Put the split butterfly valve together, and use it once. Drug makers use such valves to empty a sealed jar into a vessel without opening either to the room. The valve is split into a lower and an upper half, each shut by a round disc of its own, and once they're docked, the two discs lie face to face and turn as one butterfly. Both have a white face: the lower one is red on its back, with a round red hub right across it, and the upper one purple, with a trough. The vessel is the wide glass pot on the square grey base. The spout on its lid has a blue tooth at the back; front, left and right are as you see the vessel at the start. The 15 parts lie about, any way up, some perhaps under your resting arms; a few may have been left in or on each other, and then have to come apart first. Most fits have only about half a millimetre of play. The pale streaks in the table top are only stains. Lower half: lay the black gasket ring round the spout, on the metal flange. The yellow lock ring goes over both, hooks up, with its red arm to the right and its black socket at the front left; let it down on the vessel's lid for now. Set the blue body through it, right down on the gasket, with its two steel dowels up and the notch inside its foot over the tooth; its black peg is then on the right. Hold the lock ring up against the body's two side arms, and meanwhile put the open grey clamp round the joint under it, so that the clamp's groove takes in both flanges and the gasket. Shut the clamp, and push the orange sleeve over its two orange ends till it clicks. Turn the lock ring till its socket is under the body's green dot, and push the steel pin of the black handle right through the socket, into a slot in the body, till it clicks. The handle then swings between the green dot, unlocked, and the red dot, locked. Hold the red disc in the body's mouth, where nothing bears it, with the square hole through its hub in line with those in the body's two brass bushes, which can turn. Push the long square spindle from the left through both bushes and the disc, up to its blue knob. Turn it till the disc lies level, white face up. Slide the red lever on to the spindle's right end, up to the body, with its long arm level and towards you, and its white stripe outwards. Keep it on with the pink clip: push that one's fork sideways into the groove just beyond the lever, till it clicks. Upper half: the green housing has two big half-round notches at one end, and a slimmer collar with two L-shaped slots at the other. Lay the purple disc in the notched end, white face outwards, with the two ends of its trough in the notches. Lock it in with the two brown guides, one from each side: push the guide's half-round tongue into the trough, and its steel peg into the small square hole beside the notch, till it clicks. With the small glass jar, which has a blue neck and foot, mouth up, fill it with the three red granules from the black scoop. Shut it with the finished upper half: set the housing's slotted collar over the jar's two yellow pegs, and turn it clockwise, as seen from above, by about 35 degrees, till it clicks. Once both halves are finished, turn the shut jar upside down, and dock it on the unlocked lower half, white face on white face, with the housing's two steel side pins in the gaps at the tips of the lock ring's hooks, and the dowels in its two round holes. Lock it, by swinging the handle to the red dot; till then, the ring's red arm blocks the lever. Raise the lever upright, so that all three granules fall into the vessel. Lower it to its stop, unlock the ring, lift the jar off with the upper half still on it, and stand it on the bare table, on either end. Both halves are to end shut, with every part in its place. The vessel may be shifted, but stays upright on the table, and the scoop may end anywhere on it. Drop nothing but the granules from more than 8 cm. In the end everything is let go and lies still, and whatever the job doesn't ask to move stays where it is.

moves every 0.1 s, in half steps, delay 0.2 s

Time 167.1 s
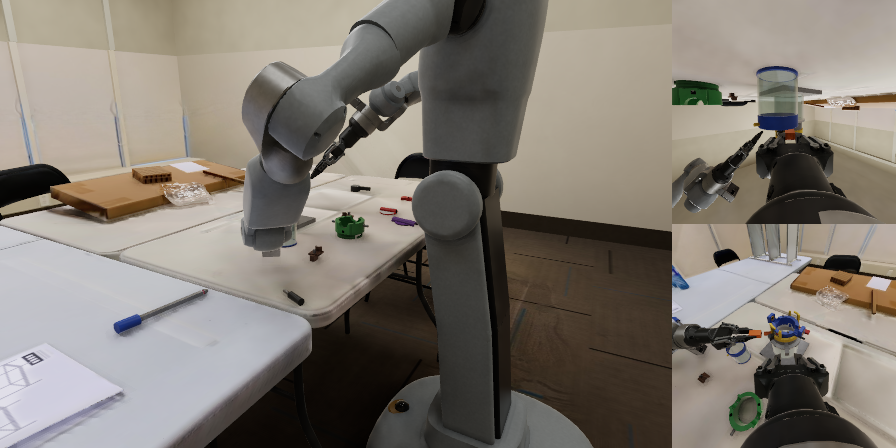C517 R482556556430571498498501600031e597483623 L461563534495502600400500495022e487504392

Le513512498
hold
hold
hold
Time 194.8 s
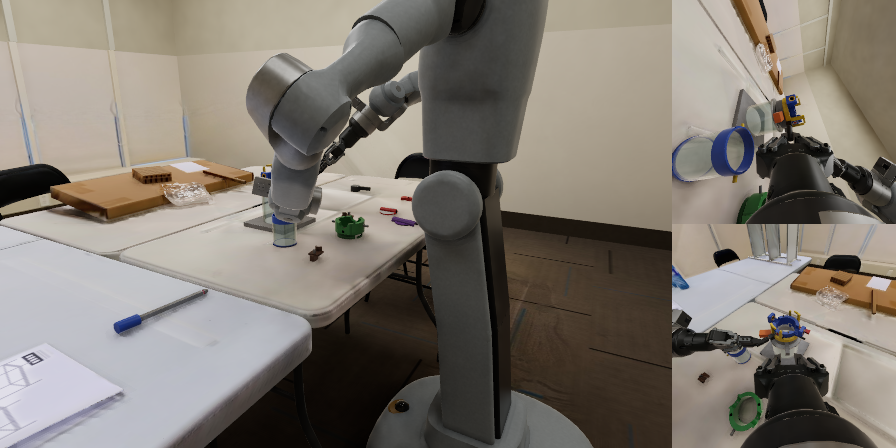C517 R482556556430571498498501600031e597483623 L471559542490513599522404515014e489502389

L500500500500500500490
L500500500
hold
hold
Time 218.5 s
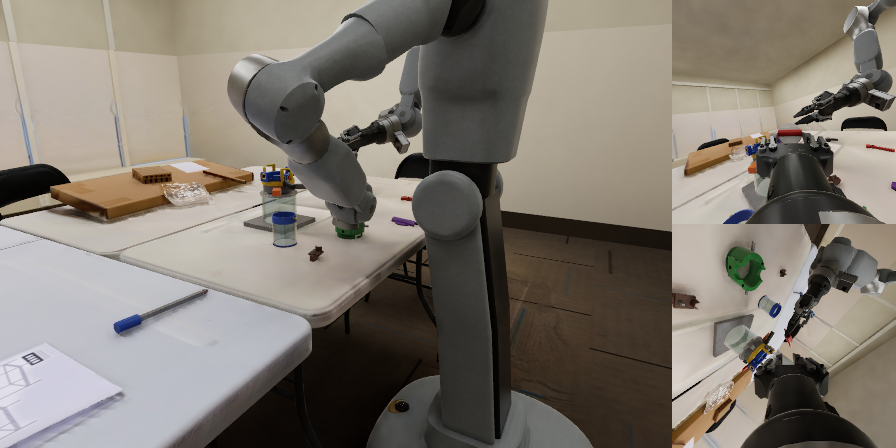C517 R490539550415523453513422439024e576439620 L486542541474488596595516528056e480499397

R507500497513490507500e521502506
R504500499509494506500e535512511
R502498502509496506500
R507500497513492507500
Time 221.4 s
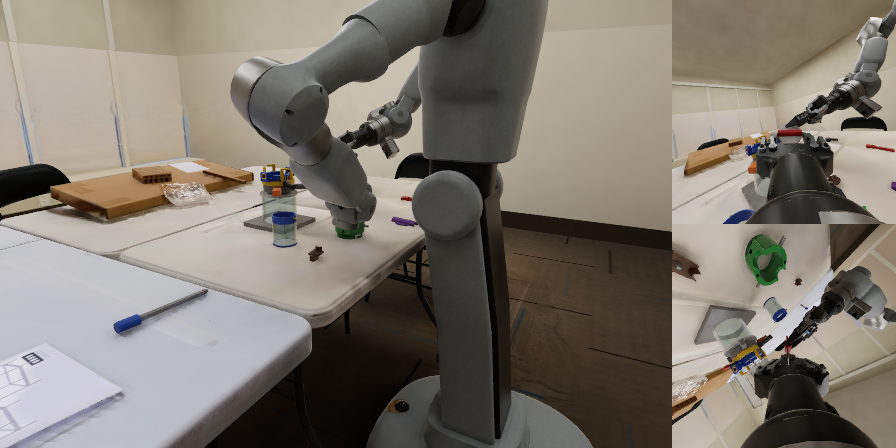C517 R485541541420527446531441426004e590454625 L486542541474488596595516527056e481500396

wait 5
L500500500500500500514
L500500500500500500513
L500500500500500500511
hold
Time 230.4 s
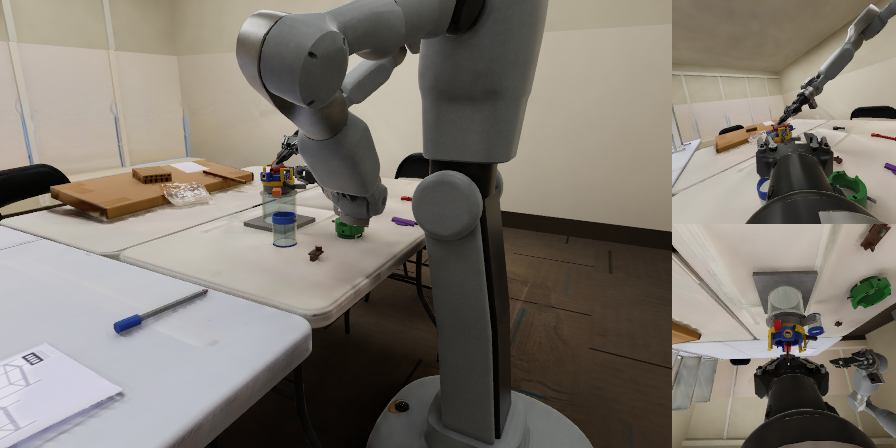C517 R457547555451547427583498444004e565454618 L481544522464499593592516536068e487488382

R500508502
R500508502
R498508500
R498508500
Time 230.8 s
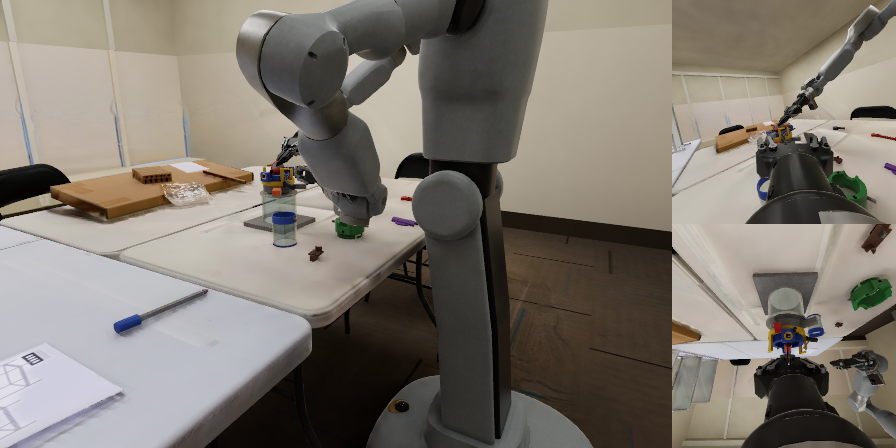C517 R457549555451547427583498444004e565455618 L481544522464499593592516536068e487488382

R500506502
R500504502
hold
hold
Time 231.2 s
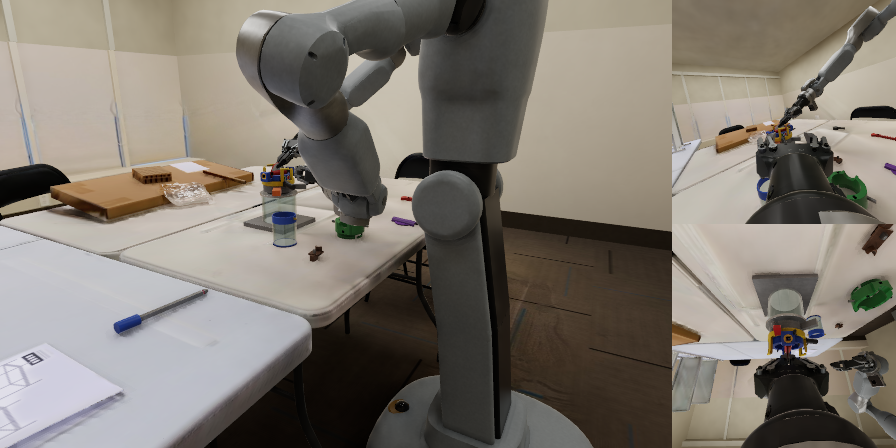C517 R457550555451547427583498444004e564456618 L481544522464499593592516536068e487488382

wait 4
L500500500500500500470
L500500500500500500470
L500500500500500500478
L500500500500500500494
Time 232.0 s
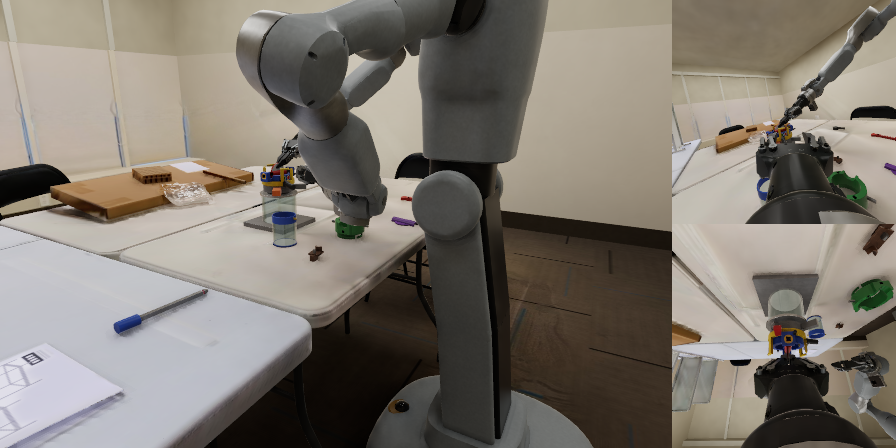C517 R457550555451547427582499443004e564456618 L481544522464499593592516536052e487488382

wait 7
Le500498500
L498504502497504504500e498492498
L492508500495510507500e497482495
L482514497490514510500e498474491
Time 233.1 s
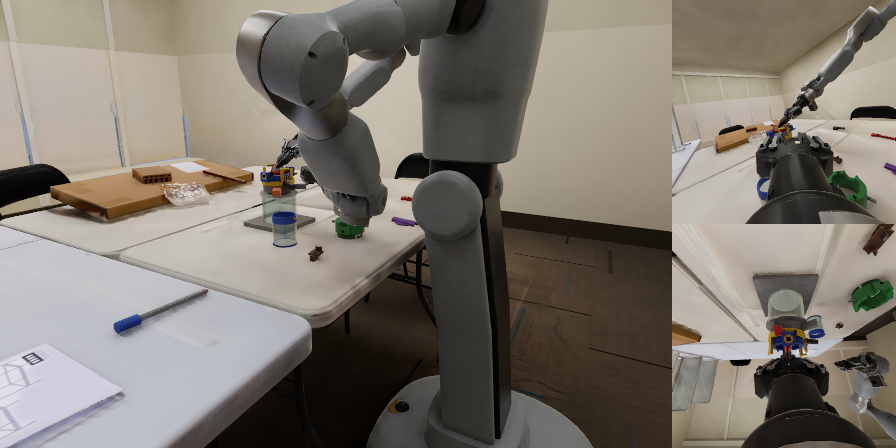C517 R457550555451547427582499443004e564456618 L482544522465499594592516535038e487487382

L477518493487518514500e498468489
L468518488486520518500e498464489
L459522480484522519500e500460488
L453526470480522519500e503456484
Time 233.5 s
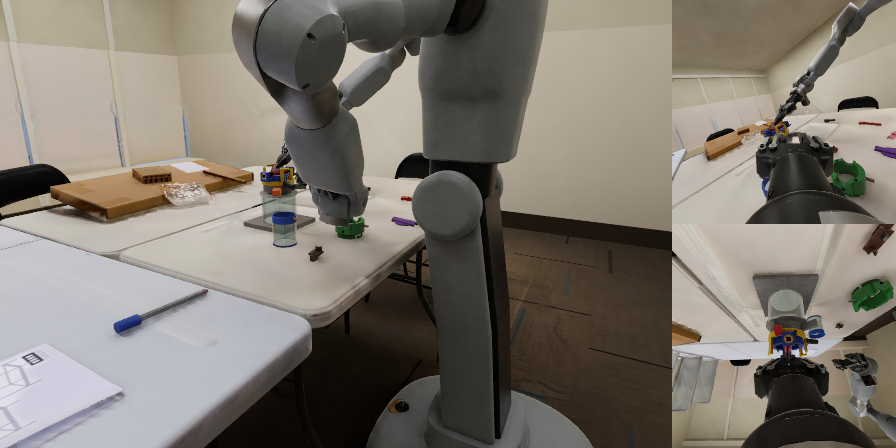C517 R457550555451547427582499443004e564456618 L480547522476504597594525522038e487482380

L445524461478522518500e505454483
L441522450478522518500e510452482
L435518438476520518500e514454480
L430516429474518517500e518454479
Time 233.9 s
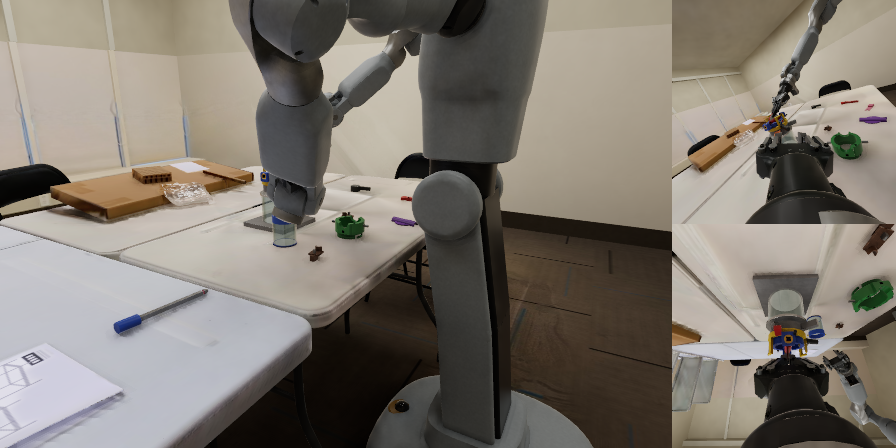C517 R457550555451547427582499443004e564456618 L472552515493517598592538500038e488473377

L429508423475516515500e520458480
L433504418475512513500e524462480
L435498414477510512500e526464481
L441494415480510510500e524470482
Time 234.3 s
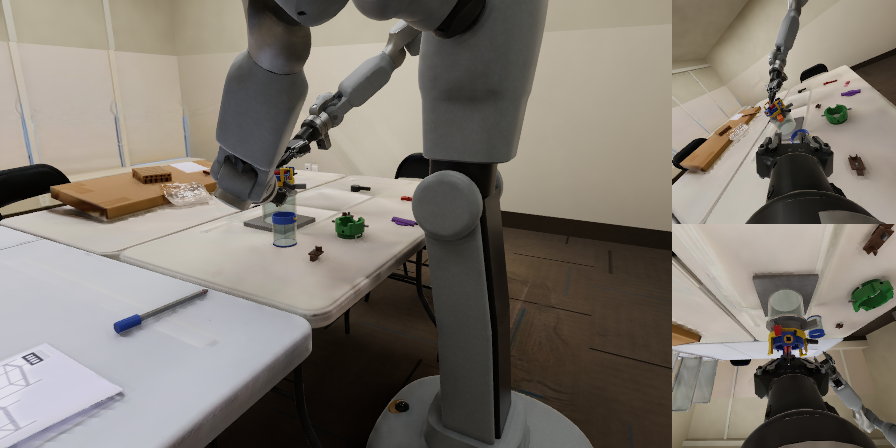C517 R457550555451547427582499443004e564456618 L461556500504535594586546479038e491464373

L447490418480508508500e523474484
L453488428482504507500e523480486
L462488442487502506500e518486489
L476492455491502502500e514490492
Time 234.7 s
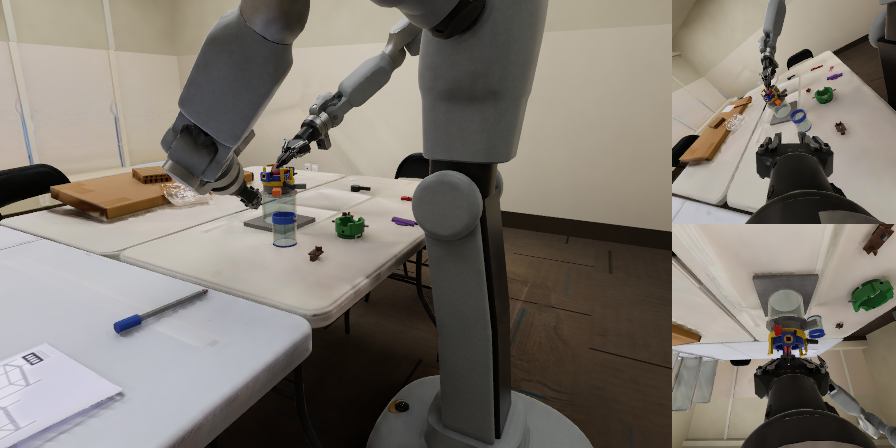C517 R457550555451547427582499443004e564456618 L451555483508549587582546466038e496458370

L485496471496502501500e507494495
L492498488e502498498
L494496499
L498496502
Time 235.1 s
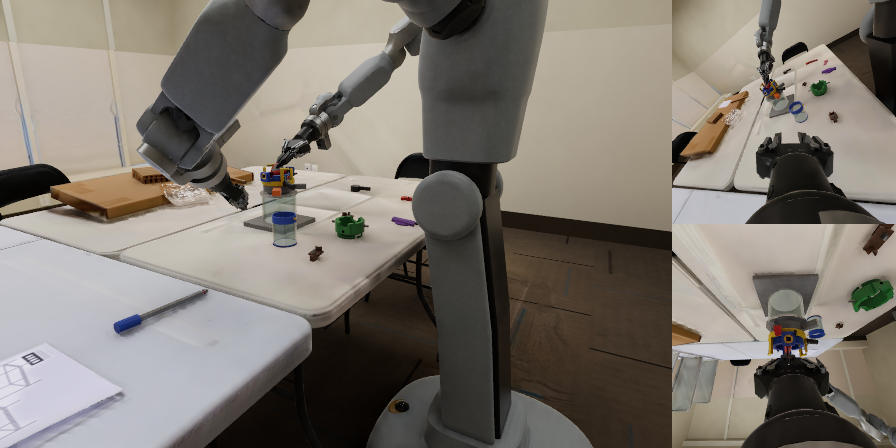C517 R457550555451547427582499443004e564456618 L447554475509555583580546461038e499456368

L498496502
L496498501
L498498502
L498496502
L498496502
L498498502
L498498502
L498496502
L498496502
L498498502
L498498502
L498496502
L498496502
L498498502
L498498502
L498496502
L498496502
L498498502
L498498502
L498496502
L498496502
L498498502
L498498502
L491504494498500502500e498502502
L471522472489502502500e491510504
L446548441479504502500e480520510
L418566409469504502500e472528517
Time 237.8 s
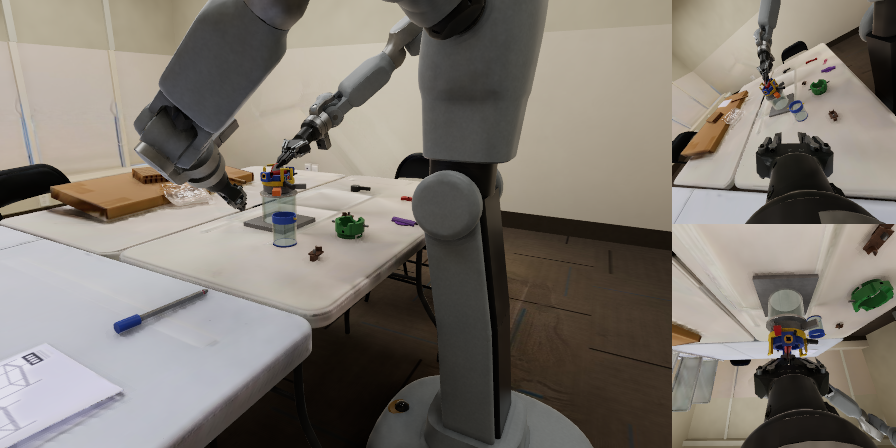C517 R457550555451547427582499443004e564456618 L446555474509556582580545460038e498457369

L401576379463502503500e465532522
L391570358459500502500e462532527
L394560343456498497500e459534531
L401544340456494495500e459532535
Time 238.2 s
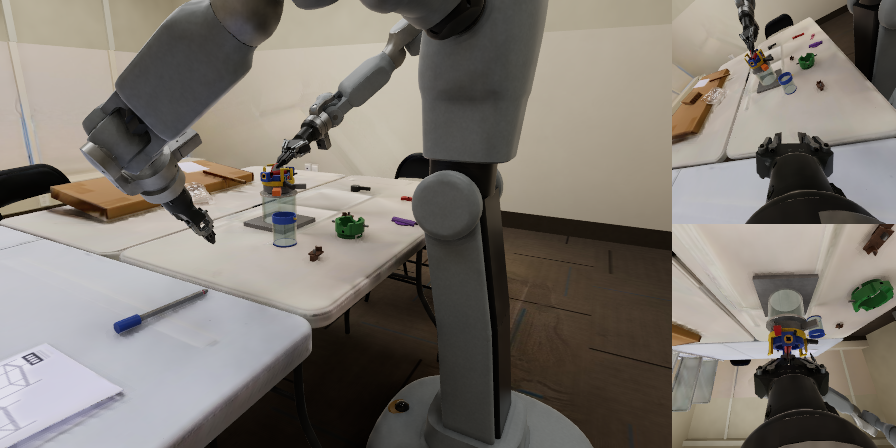C517 R457550555451547427582499443004e564456618 L432570454513574566577534447038e492462372

L415530343458492494500e460528537
L435516355463490491500e463524535
L455506377469490490500e467520532
L471500407477492491500e477514524
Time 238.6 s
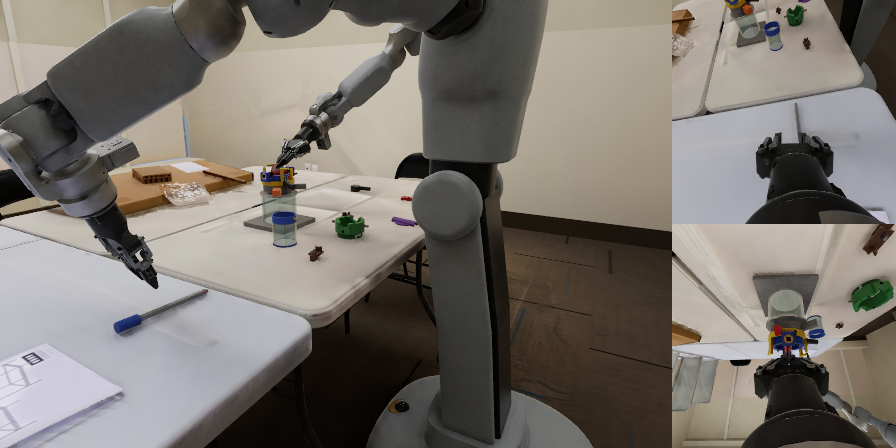C517 R457550555451547427582499443004e564456618 L416579423516590541580512441038e484468379

L482496446487494495500e487508516
L489496482e495502505
L494498497
hold
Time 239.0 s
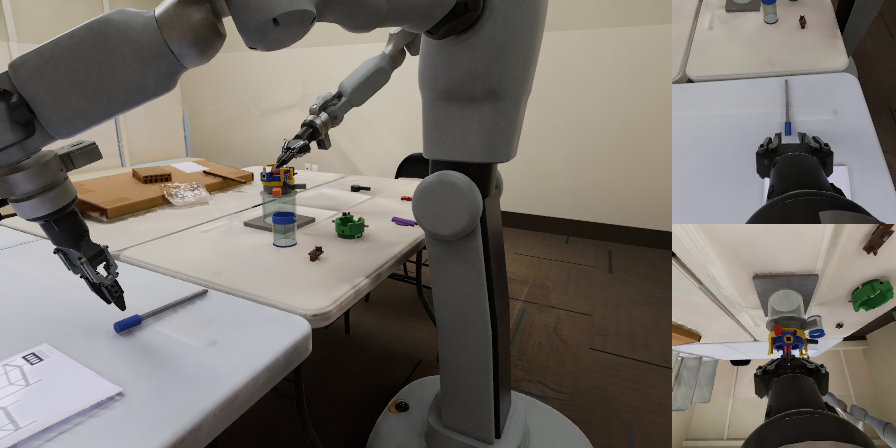C517 R457550555451547427582499443004e564456618 L412579406520594528582499443038e480471384

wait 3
L499508506
L500516508
L504522509
L505520505
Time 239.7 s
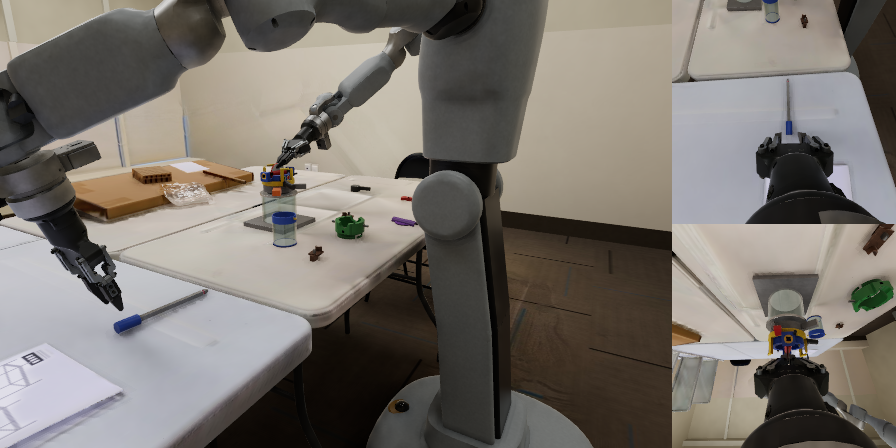C517 R457550555451547427582499443004e564456618 L411580407519594529583500444038e479471384

L506518503
L504516503500500502500
L504516503
L506514503
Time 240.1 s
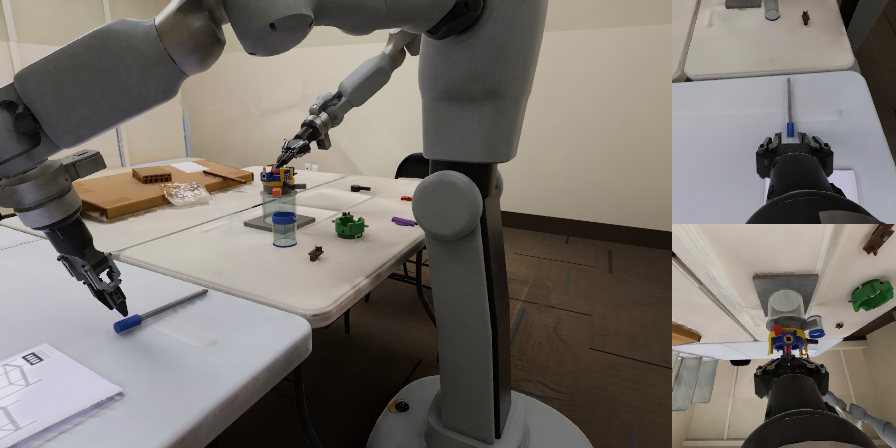C517 R457550555451547427582499443004e564456618 L411583408519594529583500444038e479472385

L506512501
L506512501
L506512501
L506512503
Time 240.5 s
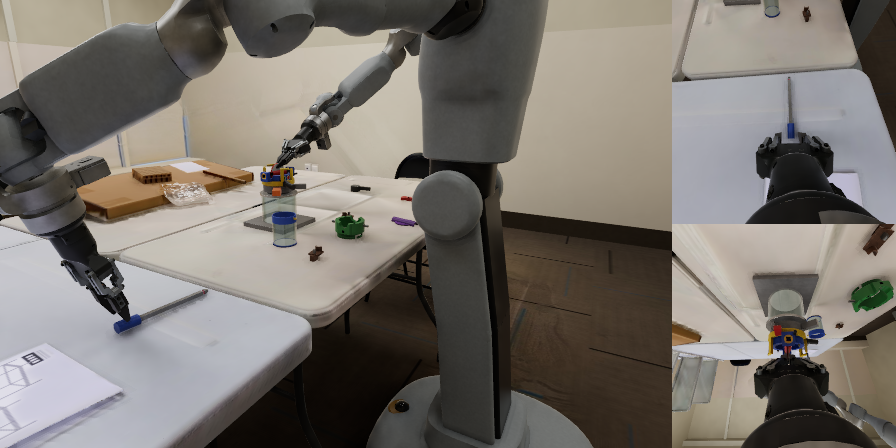C517 R457550555451547427582499443004e564456618 L411586409518594529583501444038e479473385

L504510503
L504510503
L504512501
L504510499
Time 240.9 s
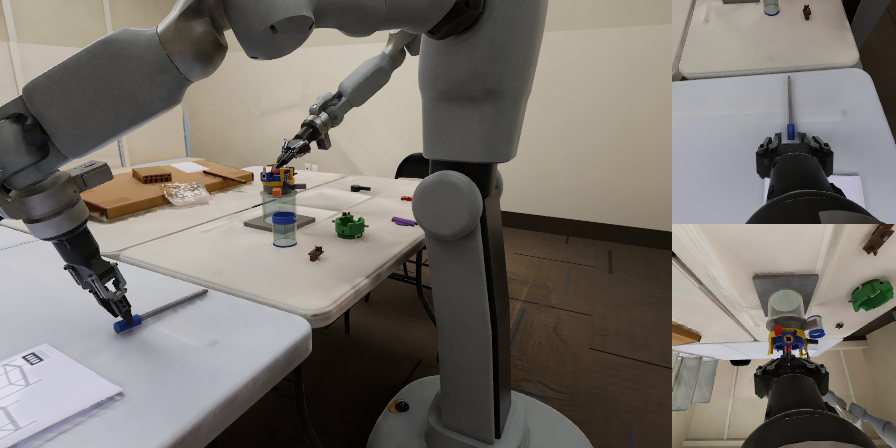C517 R457550555451547427582499443004e564456618 L412587410519594529583501444038e479473385

L504508499
L504508501
L504510501
L504512503
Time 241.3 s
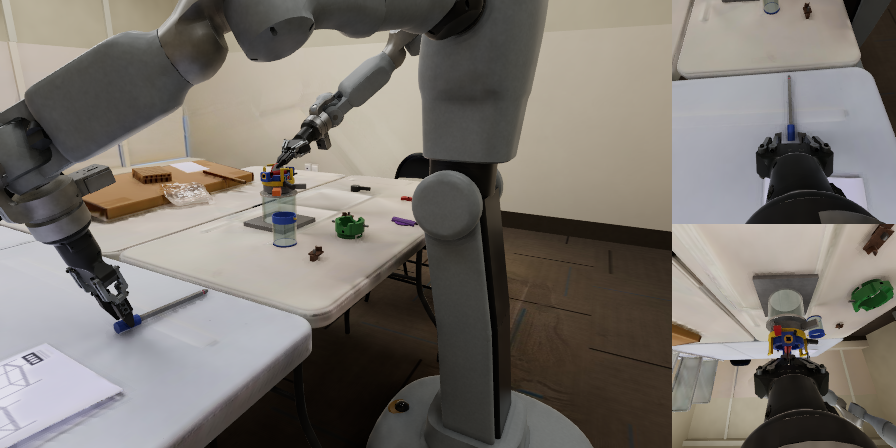C517 R457550555451547427582499443004e564456618 L412589410518594529583501444038e479474386

L504510501
L502504498500500500462
L503502496500500500462
L503502496500500498473
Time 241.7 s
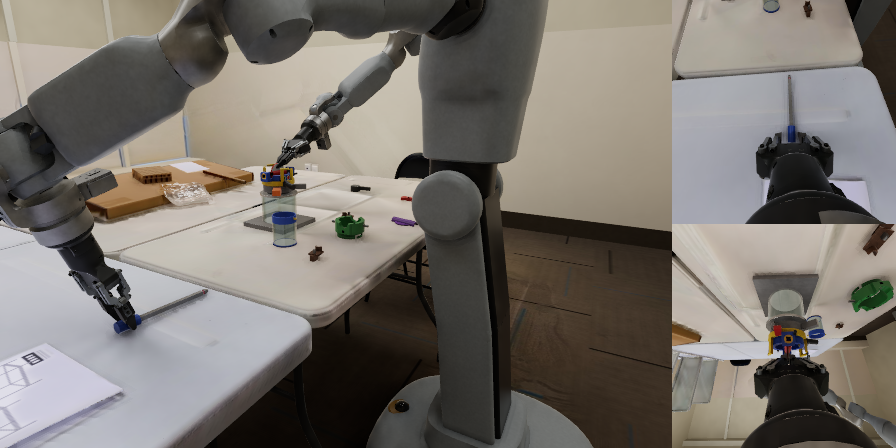C517 R457550555451547427582499443004e564456618 L413590411519594529583501444033e478474386

L502502498500500498482
L502502498500500500482
L502502498500500500482
hold
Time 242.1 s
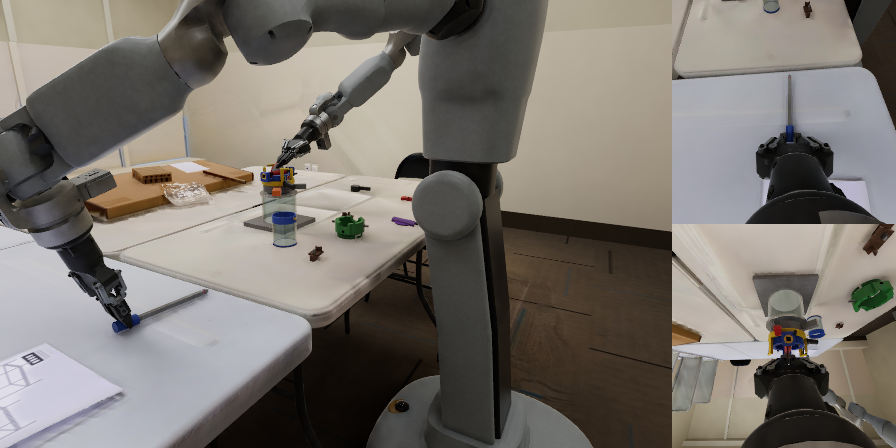C517 R457550555451547427582499443004e564456618 L413590411519594529583501444018e478474386

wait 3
L502488498
L502472498
L496444501
L495426507
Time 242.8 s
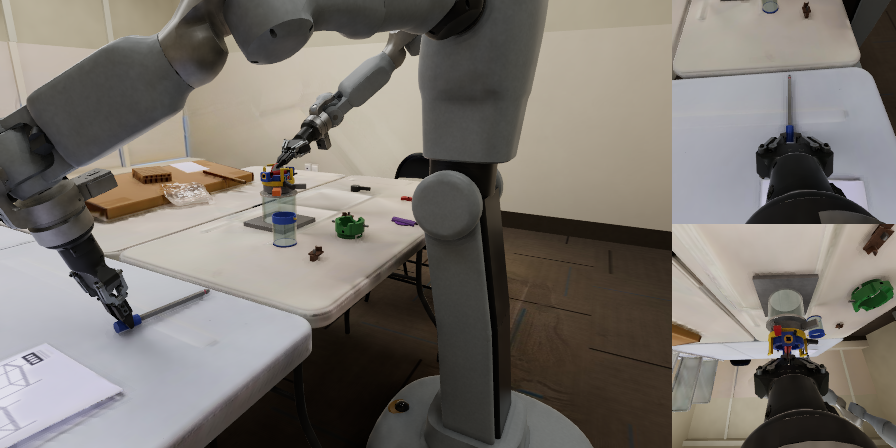C517 R457550555451547427582499443004e564456618 L414589410520594529583500444018e479474385

L494450509
L496482509
L498498508
L497498506
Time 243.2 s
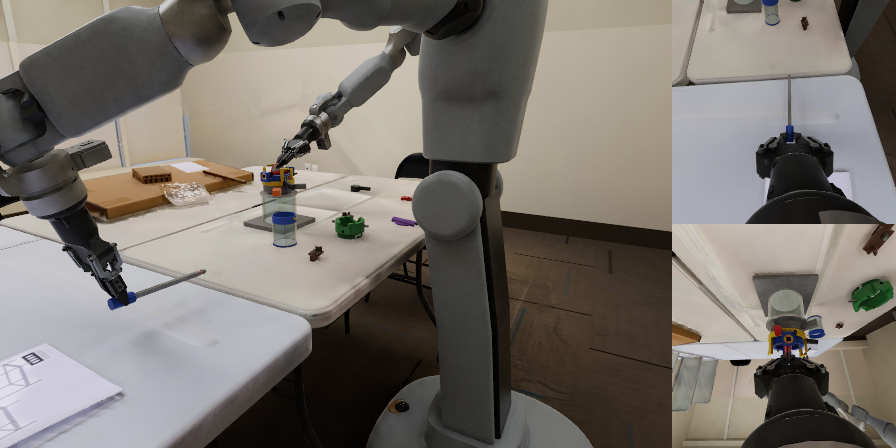C517 R457550555451547427582499443004e564456618 L413579410519594529583500444018e481470382

L497498504
L498498502
L498496502
L498496502
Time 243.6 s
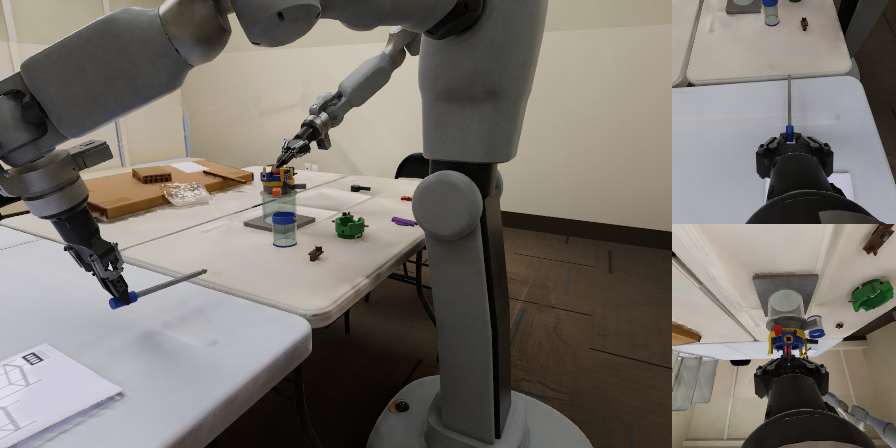C517 R457550555451547427582499443004e564456618 L413579410519594529583500444018e481470382

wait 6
L498502508500498502490e503498496
L499504526503498507490e510496490
L498506551508498512490e518494481
L502506574511498516490e525492474
L500498592512500523490e532484470
L502484606513502529490e535478468
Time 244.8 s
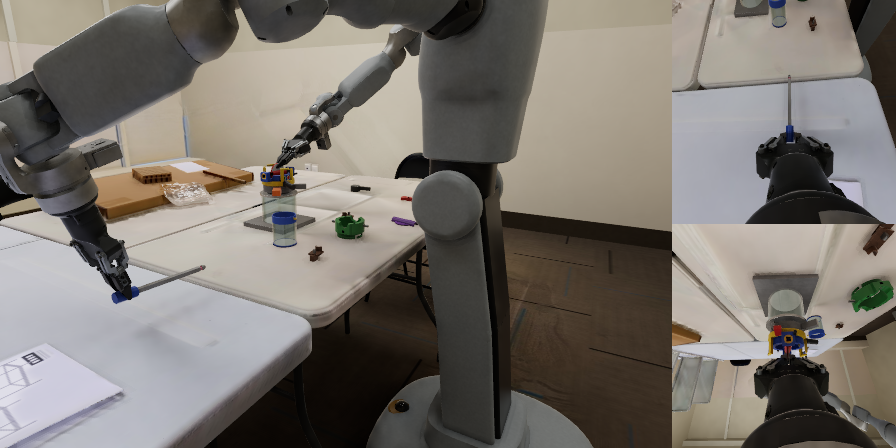C517 R457550555451547427582499443004e564456618 L411580417512594533584508446018e484468379

L504468617514504533490e537470468
L511452622513506535490e536466472
L517442622514508533490e531464478
L522436616514510531490e526466483
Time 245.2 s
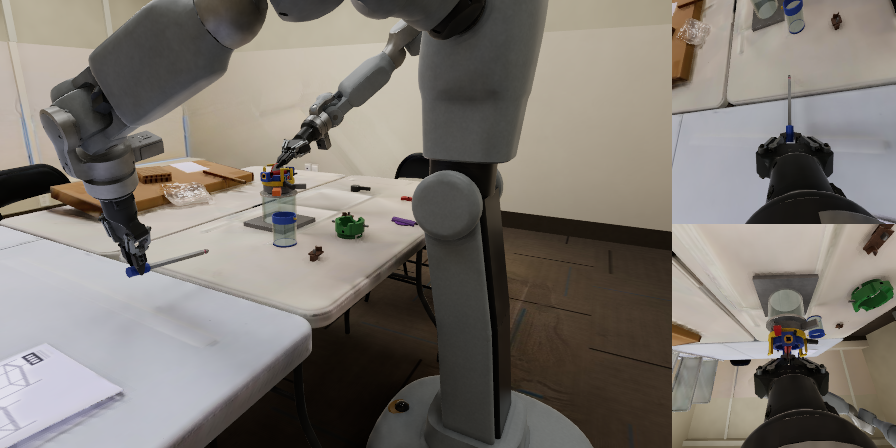C517 R457550555451547427582499443004e564456618 L409575437489591540580532449018e491463373

L525438603513510529490e521466488
L525450580510510522490e514470492
L523470549506508513490e507480497
L512488521501504504490e502492498
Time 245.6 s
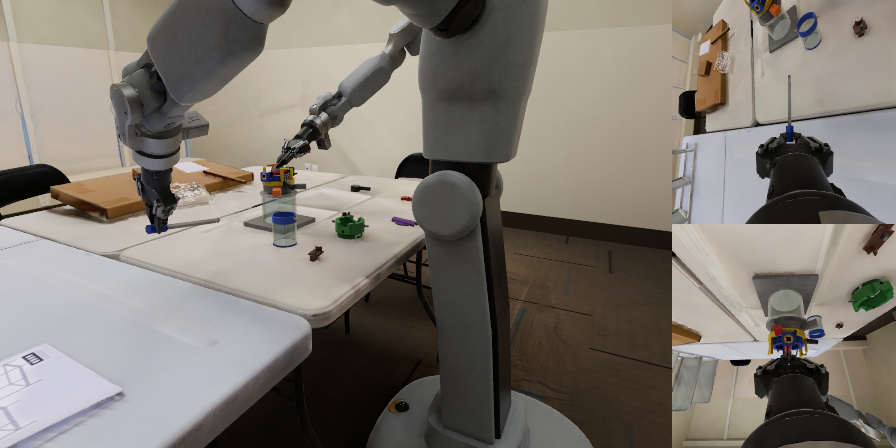C517 R457550555451547427582499443004e564456618 L411562458472582549568553449018e496457370

L505500505
hold
hold
hold
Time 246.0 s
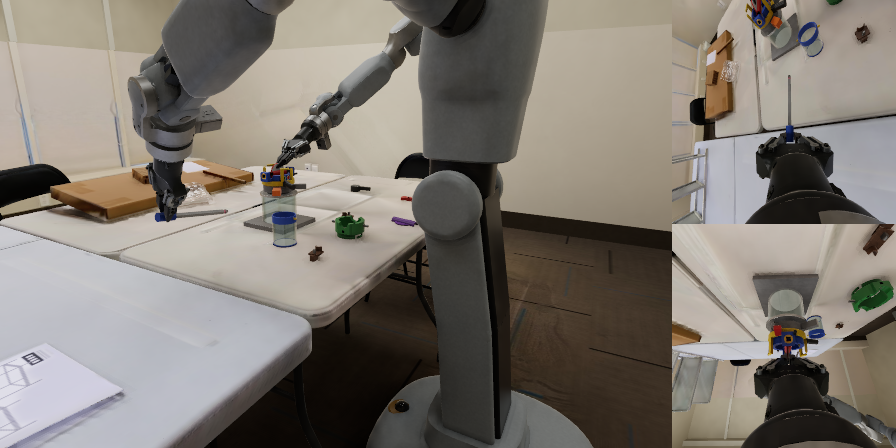C517 R457550555451547427582499443004e564456618 L413559462470581551564557448018e497455369

hold
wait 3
L497502504502500502490e500502500
L491506517503500507490e493508503
L485514534506502511490e486520508
